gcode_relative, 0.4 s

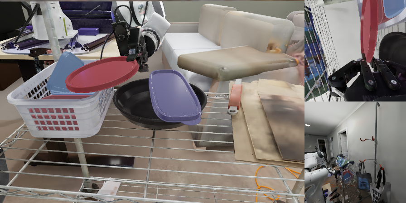R 423 -423 129, -17 -98 -8, 19 5 -98, 12. Camera 494 -909 285, -3 87 -49, 100 4 1

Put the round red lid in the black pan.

G91 G1 X47.8 Y10.8 Z4.4 A1.5 B2.8 C0.9 S0.0
